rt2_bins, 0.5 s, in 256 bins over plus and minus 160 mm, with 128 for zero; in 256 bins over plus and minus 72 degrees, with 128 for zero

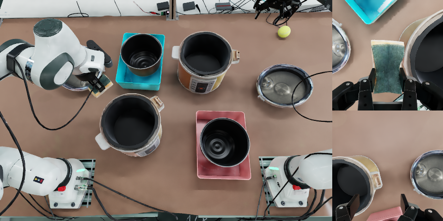R 554 -354 418, 1 5 -100, -35 -94 -5, 73. L 338 327 299, 2 -1 -100, -72 -70 -1, 44. Camera -35 32 1047, 33 1 -94, -1 -100 -2

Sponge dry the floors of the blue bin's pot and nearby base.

0 124 238 100 132 125 116 77 146 143 33 129 128 141 243
